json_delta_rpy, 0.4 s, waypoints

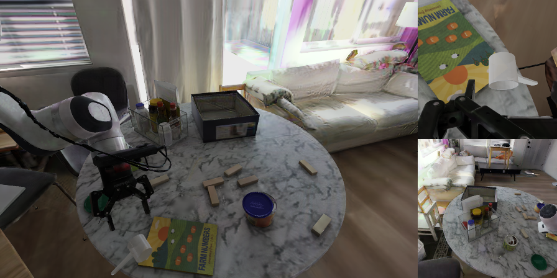R 355 -183 89, -31 -64 -70, -95 23 22, 85. Camera 216 -513 565, 67 46 -58, 57 -82 1

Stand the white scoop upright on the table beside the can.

{"arm": {"position": {"x": -12.9, "y": -23.5, "z": -53.1}, "rotation": {"roll": -0.9, "pitch": -4.2, "yaw": 1.3}}}
